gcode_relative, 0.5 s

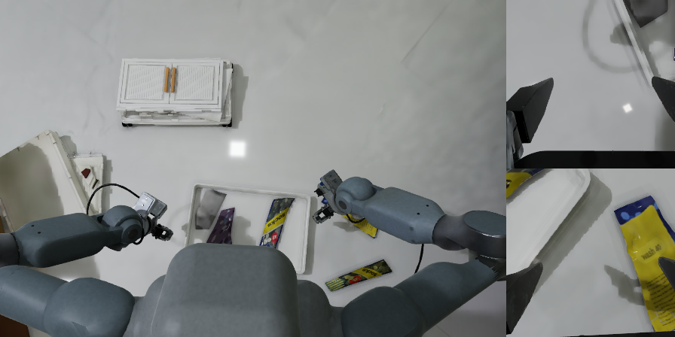R 360 -249 97, 8 8 -99, 63 -78 -1, 99. L 271 275 152, 18 -9 -98, -47 -88 -1, 83. Camera 36 -27 1518, 30 2 -95, 5 -100 0

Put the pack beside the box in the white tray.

T1 G91 G1 X18.6 Y-78.4 Z-12.2 A0.4 B0.3 C21.2 S99.2
T2 G91 G1 X0.0 Y0.0 Z0.0 A0.0 B0.0 C0.0 S83.8
